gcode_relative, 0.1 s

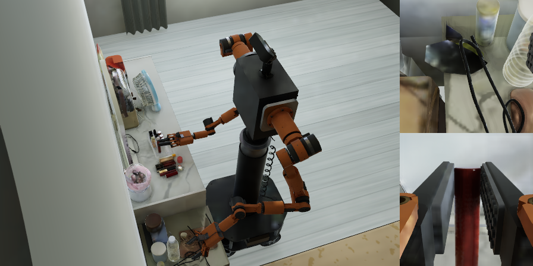R 457 -263 107, 99 9 15, 9 -100 0, 17. L 464 401 64, 73 3 -68, 1 -100 -3, 72. Base. Camera 647 1170 1839, -19 -63 -76, -96 29 0

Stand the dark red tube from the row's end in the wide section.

T1 G91 G1 X-0.1 Y-0.6 Z-7.1 A0.0 B0.0 C0.0 S3.7
